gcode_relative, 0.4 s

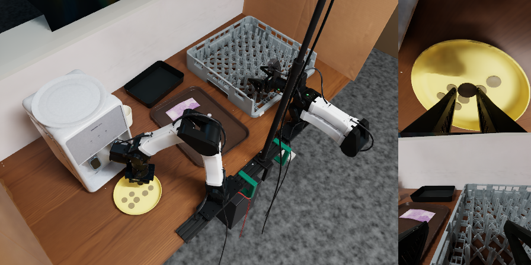R 242 -233 188, 99 11 -8, 11 -99 -2, 93. L 258 426 50, 13 8 -99, -71 -69 -15, 25. Camera -302 672 1134, 42 -42 -80, -70 -71 1

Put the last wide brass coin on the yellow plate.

T2 G91 G1 X1.5 Y6.0 Z-9.8 A0.2 B-0.1 C0.0 S20.3
